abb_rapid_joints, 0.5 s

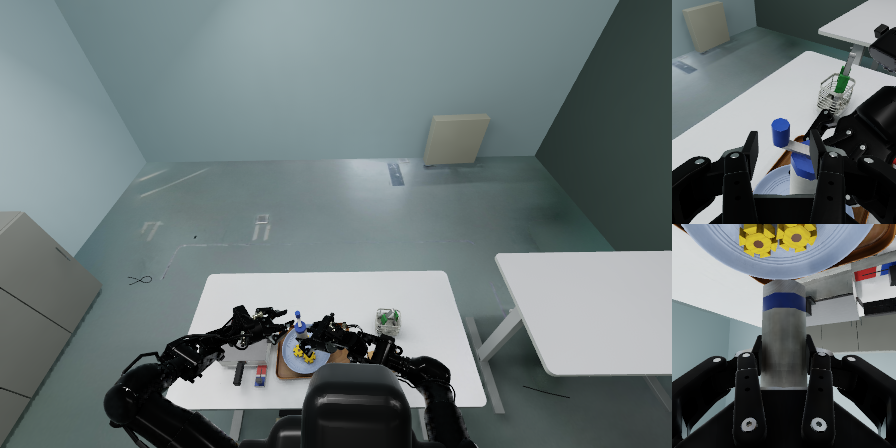R joints 57 1 22 73 -121 30 -4, 411 144 163, 40 73 -55, -88 48 1, 41. L joints -109 61 52 -99 78 20 -26, 419 181 283, 54 -72 -43, -80 -60 0, 46. Camera -54 -2 1239, 69 1 -72, 0 -100 -2
T_ROB_R: MoveAbsJ [56.7,0.9,22.2,73.3,-120.8,29.6,-4.0], vmax, fine, tool0;
T_ROB_R: g_MoveTo 41.2;
T_ROB_L: MoveAbsJ [-108.6,61.3,52.5,-99.1,78.1,19.9,-26.1], vmax, fine, tool0;
T_ROB_L: g_MoveTo 46.1;

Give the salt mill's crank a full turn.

T_ROB_R: MoveAbsJ [56.7,0.9,22.2,73.4,-120.9,29.5,-4.1], vmax, fine, tool0;
T_ROB_R: g_MoveTo 20.3;
T_ROB_L: MoveAbsJ [-105.3,55.8,50.5,-97.1,76.0,21.8,-23.5], vmax, fine, tool0;
T_ROB_L: g_MoveTo 47.0;
